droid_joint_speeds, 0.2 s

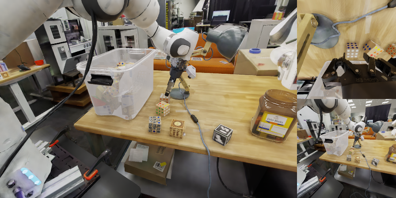R joints -18 57 8 -72 10 117 -129, 690 -99 82, -12 29 -95, -94 -34 2, 73. Camera -1 -468 486, 70 52 -49, 57 -82 -5

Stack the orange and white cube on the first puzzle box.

[0.00, -0.02, 0.00, -0.03, 0.00, 0.01, 0.00, 0.16]
